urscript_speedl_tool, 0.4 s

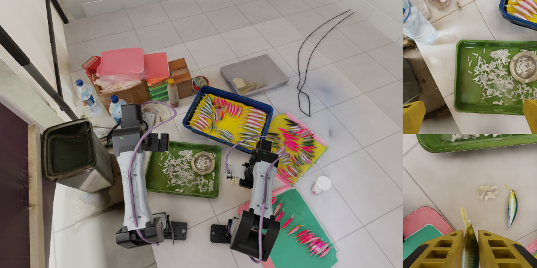R 185 867 273, -17 98 4, 19 0 98, 14. L -182 686 364, 1 89 45, 100 1 -5, 94. Camera 994, 1 87 50, 100 -1 0

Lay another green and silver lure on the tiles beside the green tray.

speedl(in_tool([-0.026, -0.014, 0.104, 0.03, 0.00, -0.12]), a=5) # right
rq_move(229) # right
speedl(in_tool([0.000, 0.000, 0.000, 0.00, 0.00, 0.00]), a=5) # left
rq_move(0) # left
